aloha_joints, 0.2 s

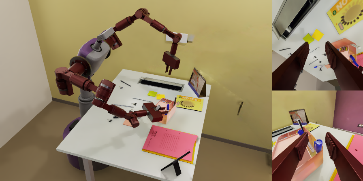R joints 29 72 -47 -82 121 -34 -7, 636 -80 139, 65 72 -23, 71 -69 -13, 34. L joints 118 -85 -97 -59 7 -72 125, 559 285 257, -12 -4 -99, 79 -60 -8, 33. Camera 918 -1470 1279, -29 77 -56, 94 35 0
[2.052, -1.477, -1.691, -1.037, 0.126, -1.255, 2.174, 0.36, 0.506, 1.255, -0.814, -1.430, 2.104, -0.593, -0.129, 0.37]

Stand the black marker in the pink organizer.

[2.052, -1.477, -1.691, -1.037, 0.126, -1.255, 2.174, 0.36, 0.538, 1.244, -0.815, -1.458, 2.130, -0.583, -0.141, 0.37]
